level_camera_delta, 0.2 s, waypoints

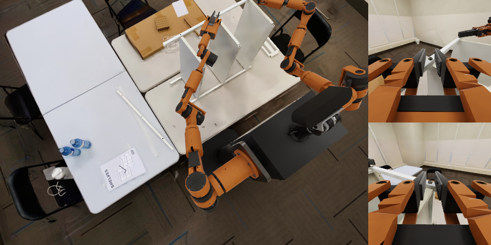R 401 861 1004, -83 22 51, 53 0 85, 16. L 182 862 865, 32 22 92, 94 -2 -33, 18. Camera 1400, 0 97 25, 100 0 0

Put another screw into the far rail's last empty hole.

R500488500500500500502 L499487500500500500501
